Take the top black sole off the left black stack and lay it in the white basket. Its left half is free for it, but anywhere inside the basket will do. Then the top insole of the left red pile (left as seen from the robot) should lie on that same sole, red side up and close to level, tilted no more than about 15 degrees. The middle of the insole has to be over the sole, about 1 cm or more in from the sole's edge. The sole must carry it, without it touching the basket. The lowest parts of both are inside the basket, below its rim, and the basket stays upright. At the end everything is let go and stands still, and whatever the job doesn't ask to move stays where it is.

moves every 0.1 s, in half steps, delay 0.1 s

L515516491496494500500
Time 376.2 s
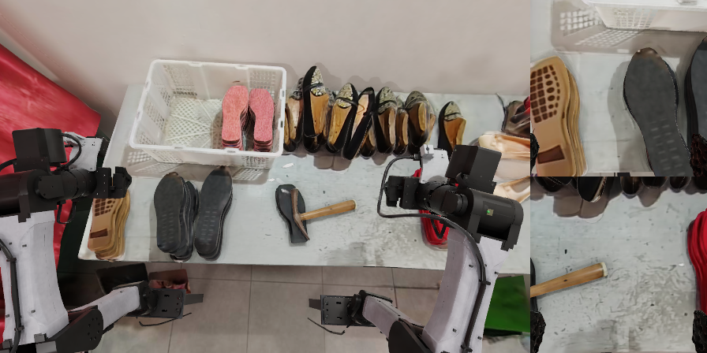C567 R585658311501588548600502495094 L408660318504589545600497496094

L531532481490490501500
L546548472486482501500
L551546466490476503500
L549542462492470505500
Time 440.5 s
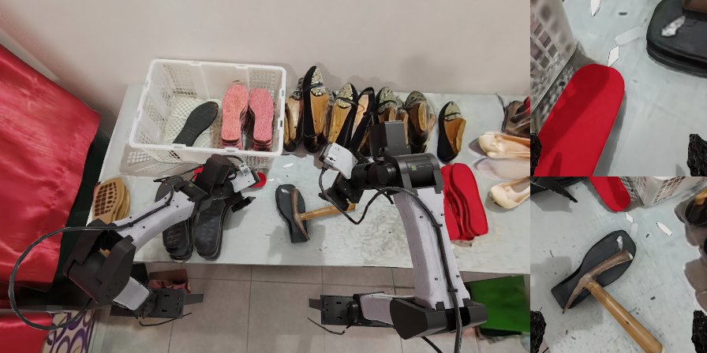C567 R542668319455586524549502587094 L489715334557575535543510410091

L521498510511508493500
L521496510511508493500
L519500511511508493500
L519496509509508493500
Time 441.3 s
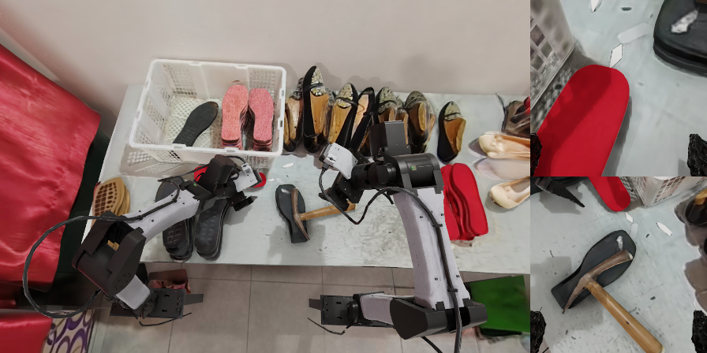C567 R542668319455586524549502587094 L490719336557574535543510410091

L514484505511508493500
L514484505509508493500
L514486503510508495500
L512486503510508495500
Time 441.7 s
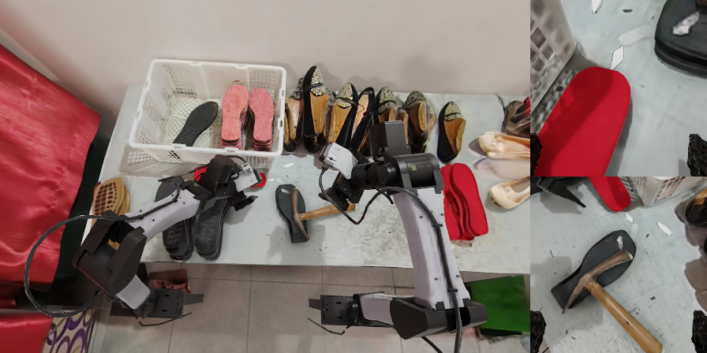C567 R542668319455586524549502587094 L490719336557574536543510410091

L512486503510508495500
L514486503510508495500
L514486503510508495500
L514486503510508495500
L512486503510508495500
L512486503510508495500
L512488501508508495500
L512488501508508495500
L512488501508508495500
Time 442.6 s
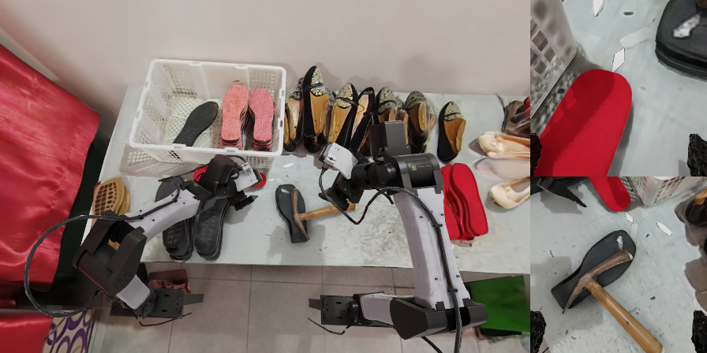C567 R542668319455586524549502587094 L491719337558573536543511410091

L512488501508508495500
L510488499508508495500
L510490499508508495500
L510490499508508495500
L510490499508508495500
L510490497506508498500
L510490497506508498500
L510492497506508498500
L510492497506508498500
L510492497506508498500
L510492497506508498500
L510492497506508498500
L510492497506508498500
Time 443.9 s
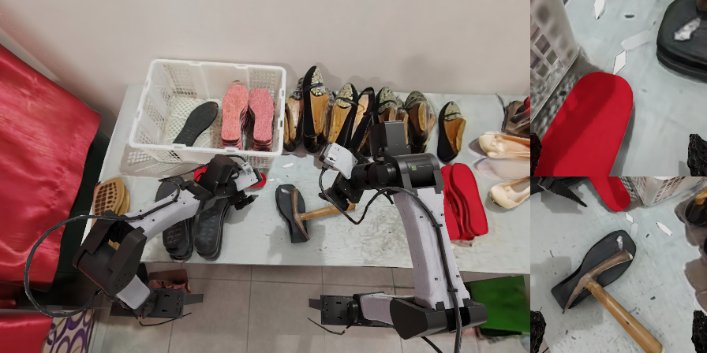C567 R542668319455586524549502587094 L491718337558573537543511410091

L508492497506506498500
L506494498504506498500
L506494496
L506496496
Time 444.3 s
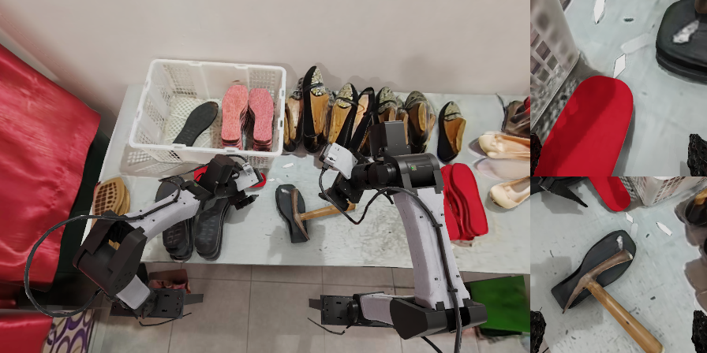C567 R542668319455586524549502587094 L491718337558572537542513410091

L504496496
L504496496
L506496496
L504496496
L504496496
L506496496
L504496496
L506502506
L509508515
L512516525
L513512531
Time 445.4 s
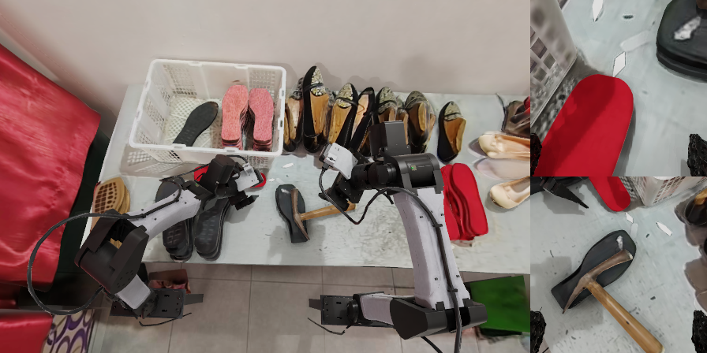C567 R542668319455586524549502587094 L491722337557574536541512410091

L515492533504502494500
L514484529505502492500
L508488523505502492500
L504494522505502492500
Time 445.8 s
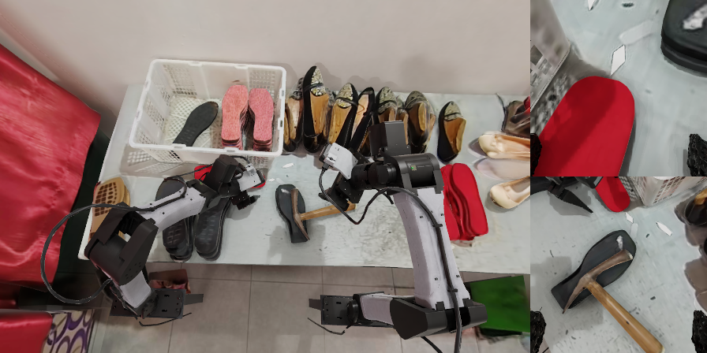C567 R542668319455586524549502587094 L493724339558574535540512409091

L502494520506502494500
L499498518504502494500
L497502514
L497502512
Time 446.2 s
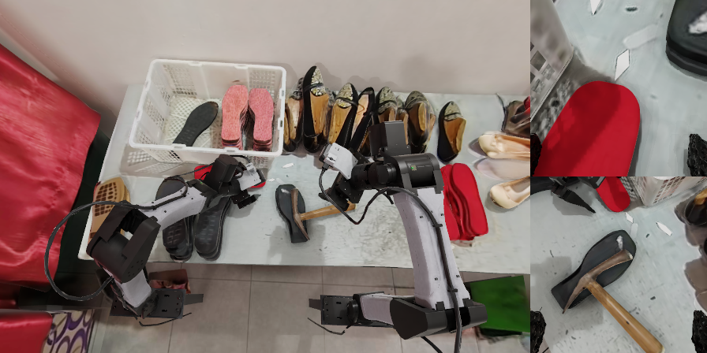C567 R542668319455586524549502587094 L493724340559572536540513409091

L495504510
L495502508
L494502506
L494502506
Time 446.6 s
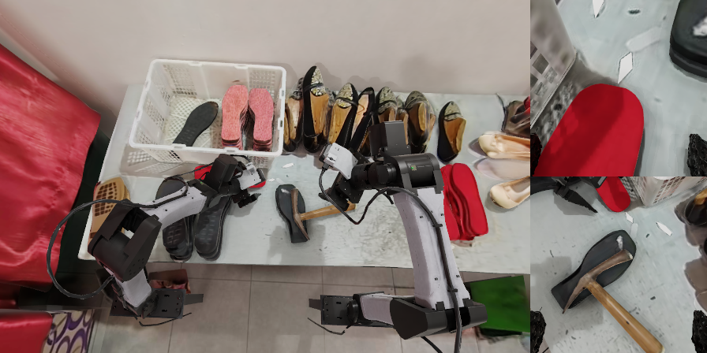C567 R542668319455586524549502587094 L493725341560571537540513409091

L494502506
L494502506
L494502504
L494502504
L494502504
L494502504
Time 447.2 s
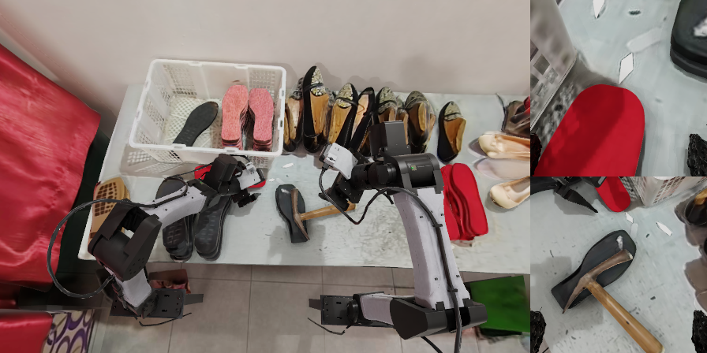C567 R542668319455586524549502587094 L493725341560571537540513409091

L494502504
L494502504
L494502504
L494502502
L496502502
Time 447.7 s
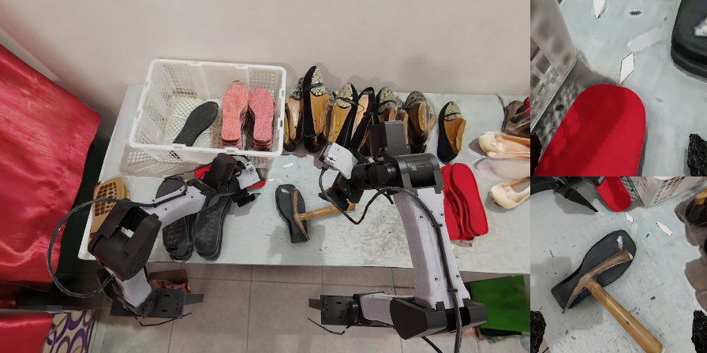C567 R542668319455586524549502587094 L493725341561571536540512409091

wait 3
L500486494
L499470490
L498458474500500504500
L497448458
L493448456501504514500
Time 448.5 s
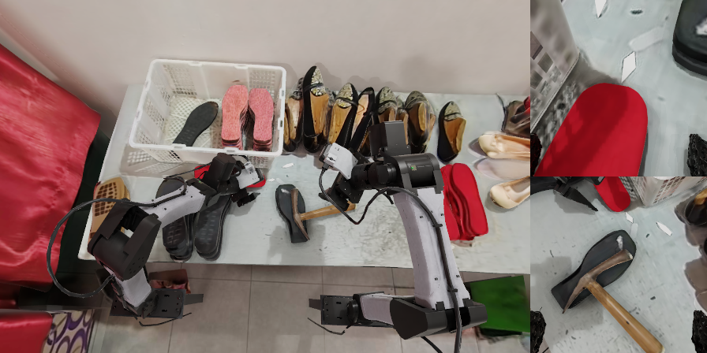C567 R542668319455586524549502587094 L493724341561571536540512409091

L491454463504508520500
L493466468504510528500
L492466477506512530500
L495454484510512529500
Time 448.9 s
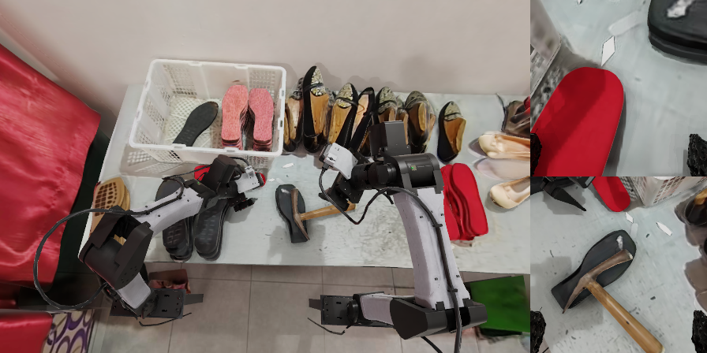C567 R542668319455586524549502587094 L491723335554578531534514407091

L495450486510514529500
L491454489510514529500
L491456491510514529500
L487464493510512529500
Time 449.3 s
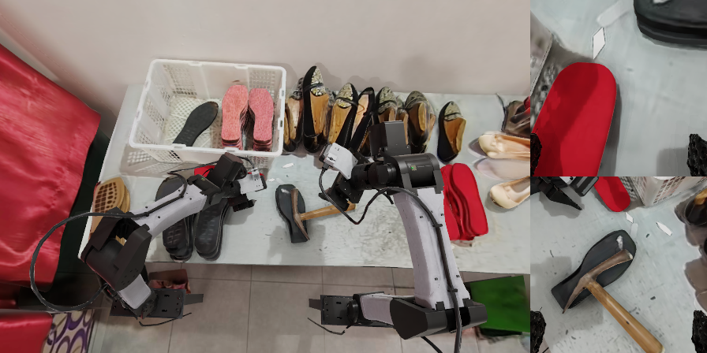C567 R542668319455586524549502587094 L490721335546584530526519405091

L488472495508512529500
L486478495507514532500
L486484497507514532500
L486494497505514534500
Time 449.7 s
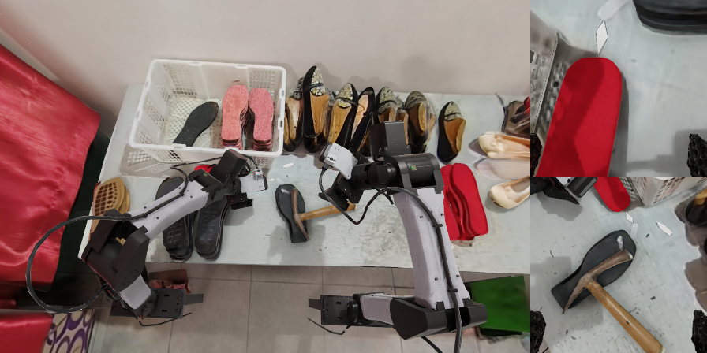C567 R542668319455586524549502587094 L489718336539587530517525405091

L483504493503514536500
L485502491501512532500
L485498491502510526500
L489492491502506520500
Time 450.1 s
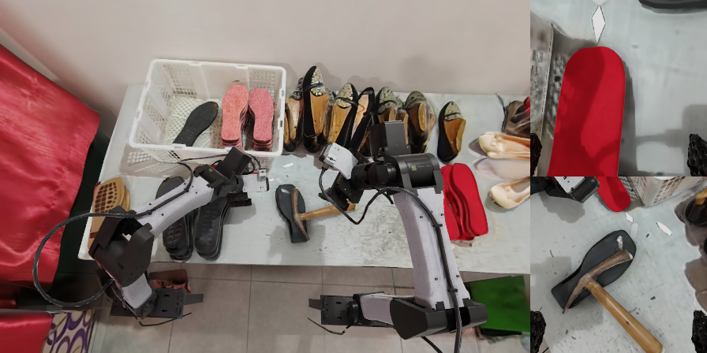C567 R542668319455586524549502587094 L487719336530591529509527404091

L491492491501504516500
L497490492501504512500
L499490492503502510500
L500490494503502510500
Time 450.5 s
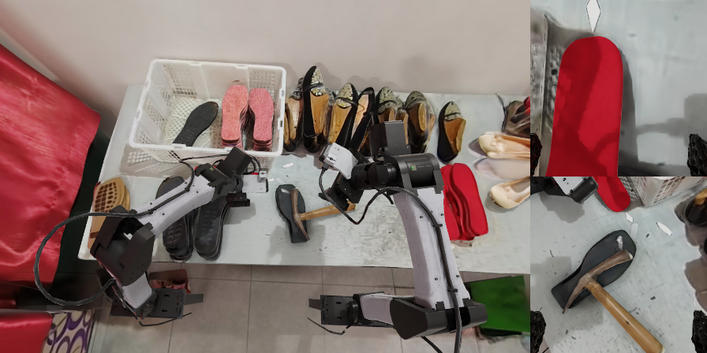C567 R542668319455586524549502587094 L486720336527592529507528404091

L500490494503502508500
L502488494501502508500
L502488494501502508500
L502490494501502508500
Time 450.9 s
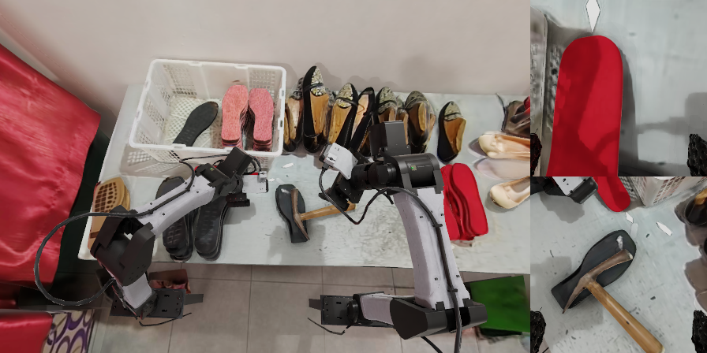C567 R542668319455586524549502587094 L486720336527592529506528404091

L501490492501502508500
L499490492500502506500
L501488492502502506500
L502488494502502506500
L501488492502502506500
L501490492502502506500
L502490494502500506500
L502488494502500506500
L498498500502502506500
L497506508502502506500
L495512516500500506500
L496516522
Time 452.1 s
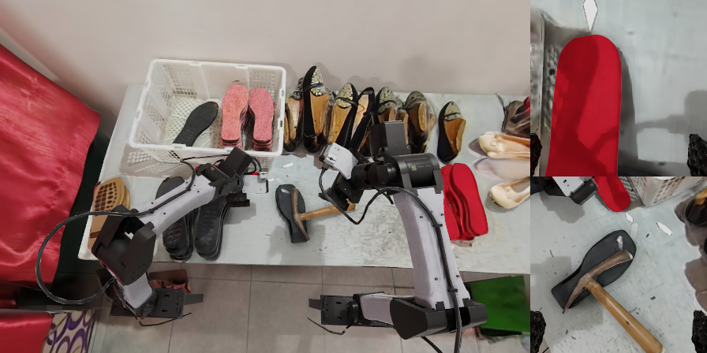C567 R542668319455586524549502587094 L486721336526592528505527404091

L498504522
L498492528
L502484530504500500500
L504486528
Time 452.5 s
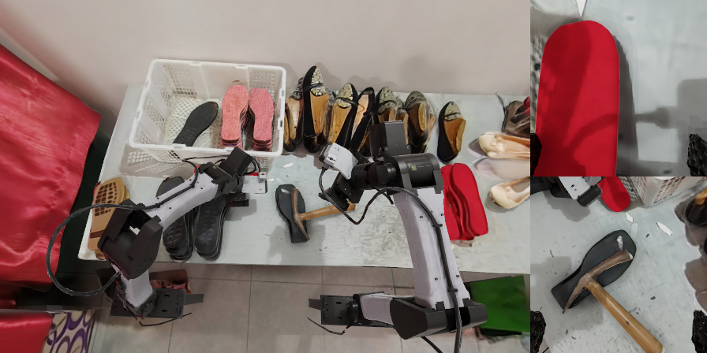C567 R542668319455586524549502587094 L485725338524593526505526404091

L502492522498502500500
L499496514
L499498508494502500500
L498500502494502502500
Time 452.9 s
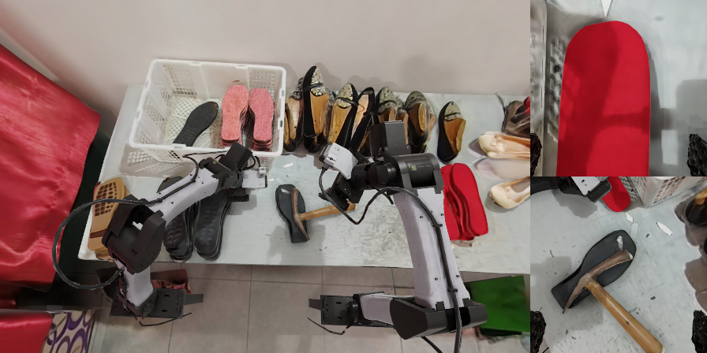C567 R542668319455586524549502587094 L485725342525593527505526404091

L500498498494502502500
L498494498
L498490498
L498488498
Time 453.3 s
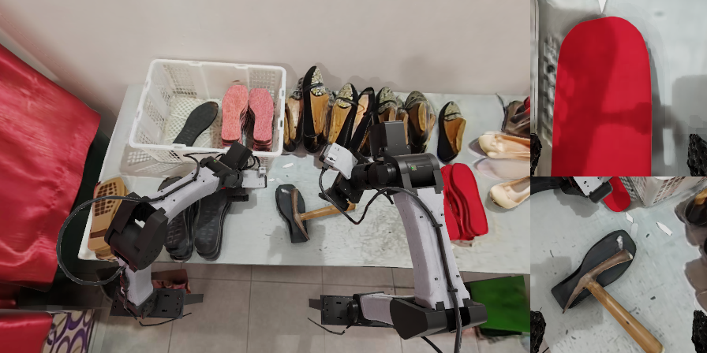C567 R542668319455586524549502587094 L485727342524594525504525403091

L498488500
L498488500
L500490500
L500492500
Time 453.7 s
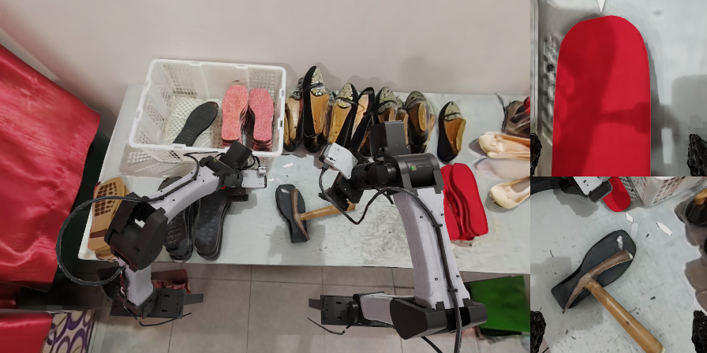C567 R542668319455586524549502587094 L485727341524594524504524403091

L500492500
L500492500
L500492500
L500492500
L500492500
L500494502
L500494502
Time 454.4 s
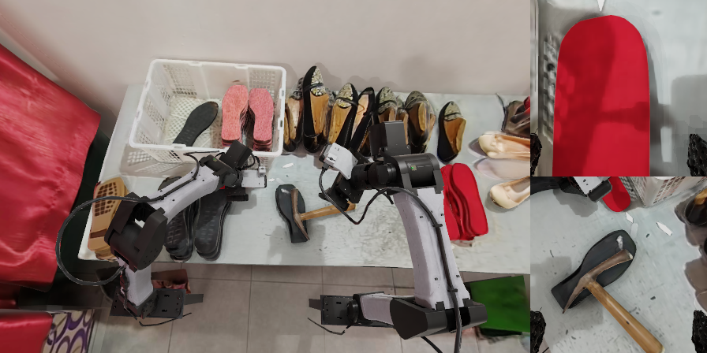C567 R542668319455586524549502587094 L484726341524594524504523403091

L500496502
L500496502
L500496502
L500496502
L500496502
L500496502
L502496502
L502496502
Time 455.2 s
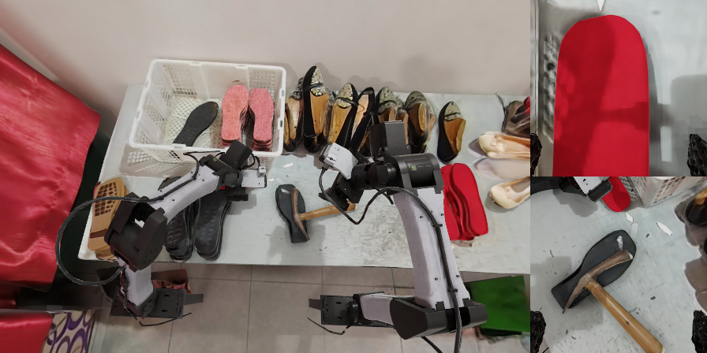C567 R542668319455586524549502587094 L484726341524594523504523403091

hold
hold
L502492506
L503488508
L503490510
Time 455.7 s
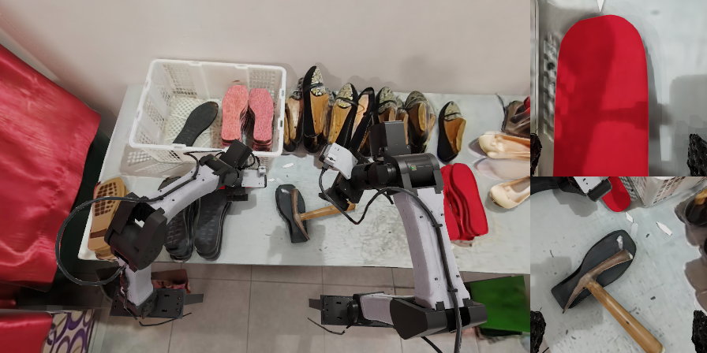C567 R542668319455586524549502587094 L484725341523595522504522403091

L503494512
L503498512
L503502512
L503504512
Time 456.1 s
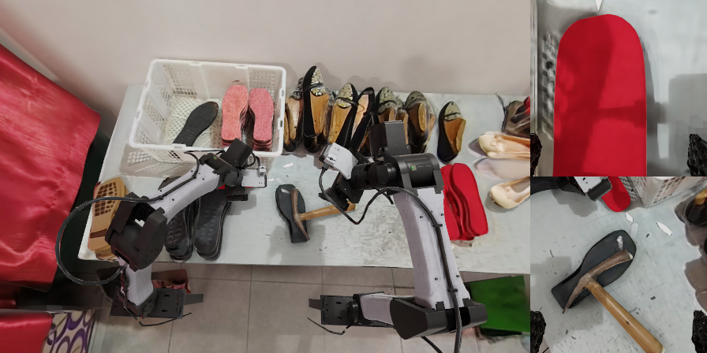C567 R542668319455586524549502587094 L484725341523595522503522402091

L503506510
L503506510
L503506510
L503506510
L503506510
L503506510
L503506510
L503506510
L503506510
L503506510
L501504508
L498502506
L498500504
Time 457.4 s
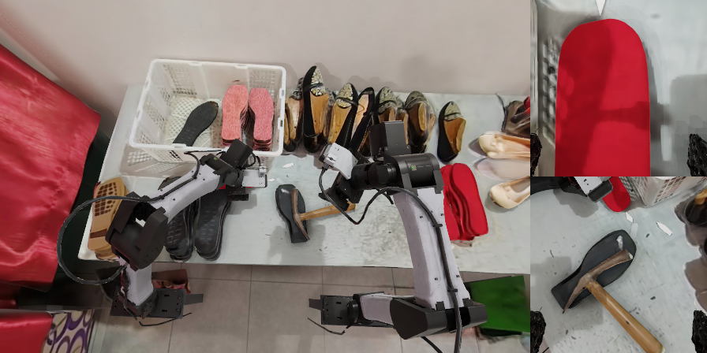C567 R542668319455586524549502587094 L485726341524594523503523403091

L496500504
L496500504
L496500504
L496500504
L496500504
L496500502
L496500502
L496500502
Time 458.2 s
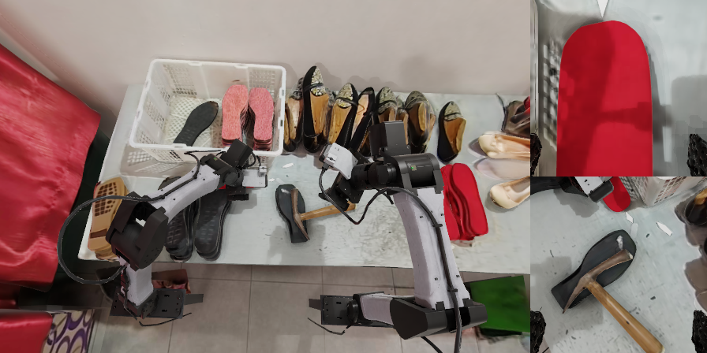C567 R542668319455586524549502587094 L485726342524594523503523403091

L496500502
L498492500504496502494
L502484498506496504494
L500486500506496506492
L498488498507496507495
L498488498505496510492
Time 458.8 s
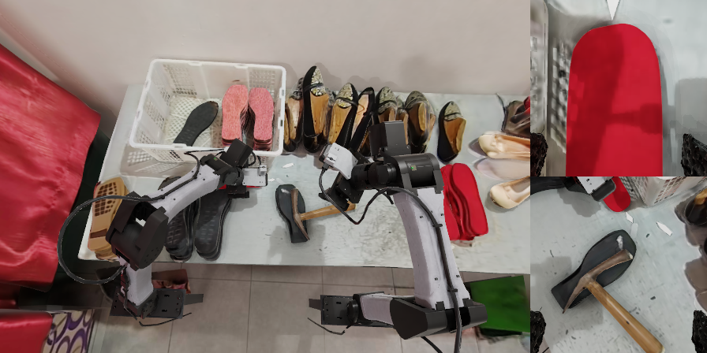C567 R542668319455586524549502587094 L485726343525593526503526403082

L500490498503496510494
L500494496501496512500
L498498494499496512500
L497500492499496510500
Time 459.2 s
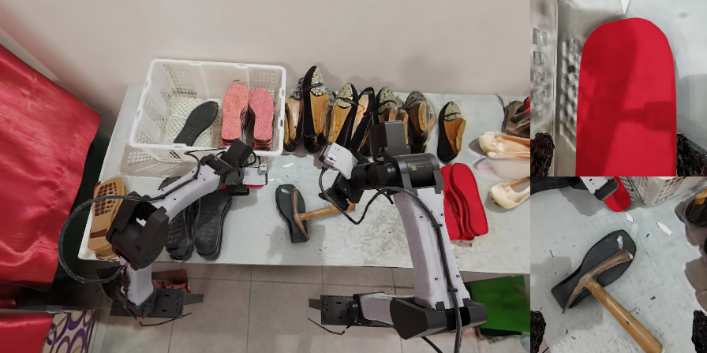C567 R542668319455586524549502587094 L485726345522593529504528404076

L497498492499498508500
L499496490498498506500
L499498490498498506500
L499498488498498506500
L499498490498498506500
L499498490498498506500
L499498490498498506500
L499498490498498506500
L499498490498498506500
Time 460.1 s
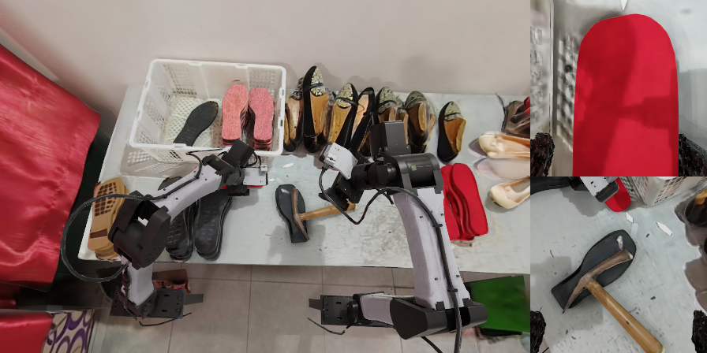C567 R542668319455586524549502587094 L485727345521593529504529404075

L499498490498498506500
L497496490
L495496492
L497496492
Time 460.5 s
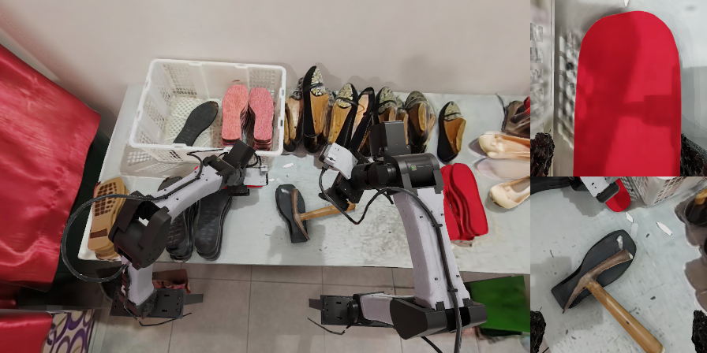C567 R542668319455586524549502587094 L484727345519593530505530405075

L497496490
L497496490
L497496490
L497496490
L497496490
L497498490492500503500
L499498488490502503500
L501502488488502501500
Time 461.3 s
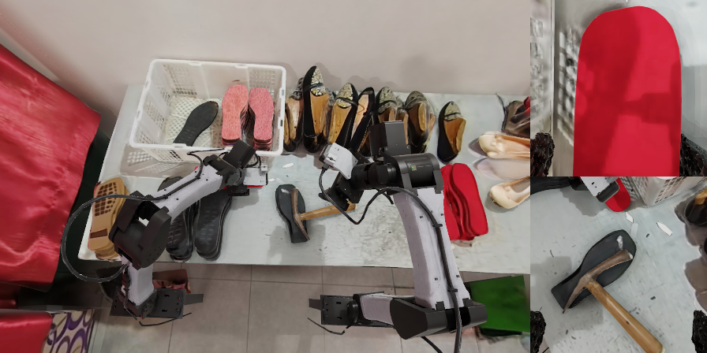C567 R542668319455586524549502587094 L484726345517594529505528404075

L503504488486502499500
L503504488486502499500
L505504486484502497500
L507504481484500495500
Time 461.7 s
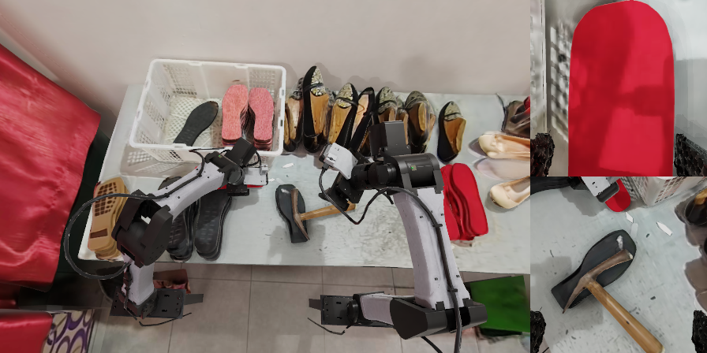C567 R542668319455586524549502587094 L483727344515596525505524403075

L506504479482500495500
L506502477482500495500
L504500474480500496500
L504500472477498494495
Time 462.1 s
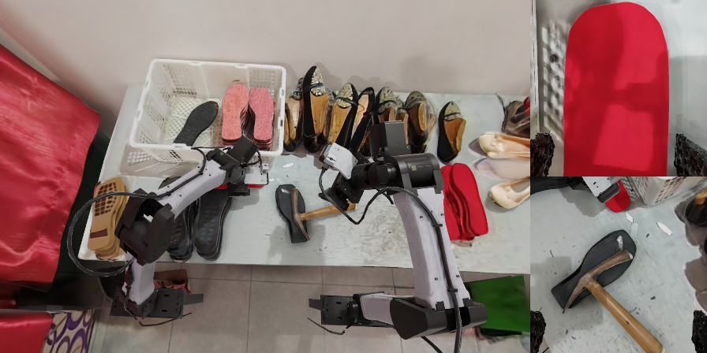C567 R542668319455586524549502587094 L484726343514597521506520402075

L501500468473496494495
L501500462471494494500
L496500456470492496500
L492500450468490497500
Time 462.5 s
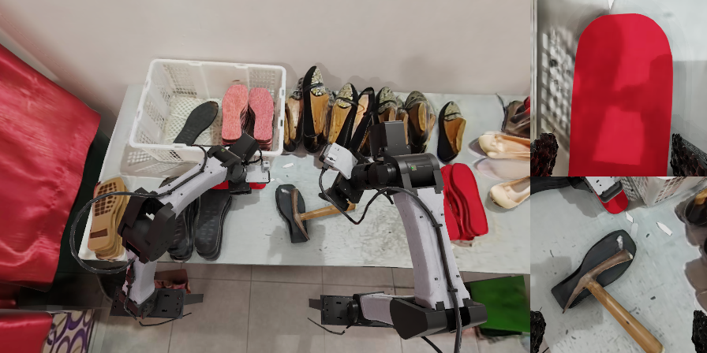C567 R542668319455586524549502587094 L485725342515597517509515402071

L490500449466490499500
L490504447466490499500
L490506447470492498500
L488508449472494500500
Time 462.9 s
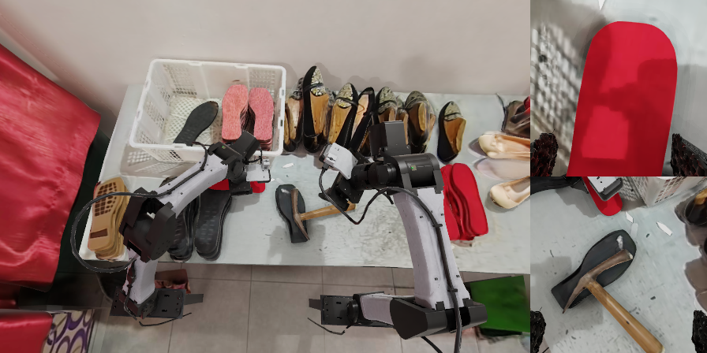C567 R542668319455586524549502587094 L485723340515598510515508401071

L488508447472494500500
L485508441470494500500
L485508443472496502500
L485508439472496502500
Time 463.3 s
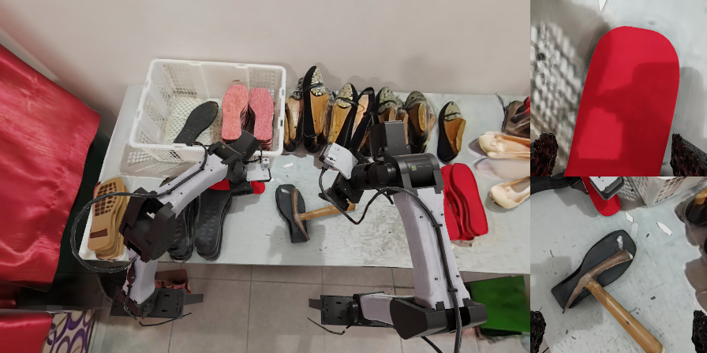C567 R542668319455586524549502587094 L485723339516598510518507402071

L483506437470498502500
L483508437472498502500
L481508439472500502500
L483508439472500502500
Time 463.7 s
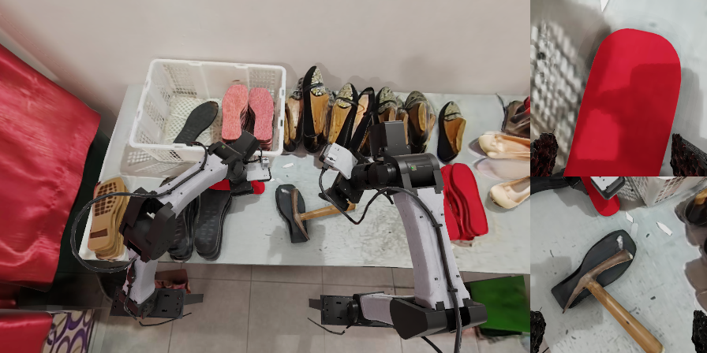C567 R542668319455586524549502587094 L486723339516598510520506402071

L481508439472500502500
L483508439472502502500
L481508439472502502500
L483508439472502502500
L483508437472502502500
L483508439472502504500
L483508439472502504500
L481508439472502502500
L481508439472502504500
L481508439472502504500
L483508439472502504500
L481508441472502504500
L500500500500500500500
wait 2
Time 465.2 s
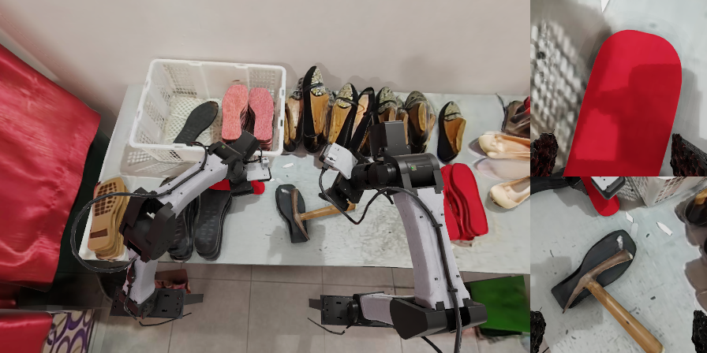C567 R542668319455586524549502587094 L486723339516598509521506402071

L498500496
L499502492498502500506
L499502490498502500506
L499508490498502500508
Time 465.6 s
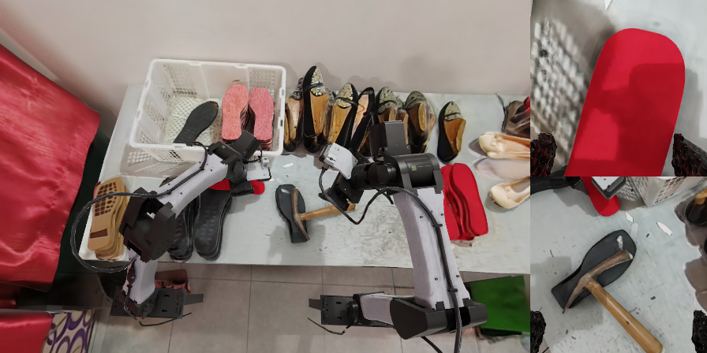C567 R542668319455586524549502587094 L485723339515598510521507403074

L499512490
L499516490
L499520490
L497522490
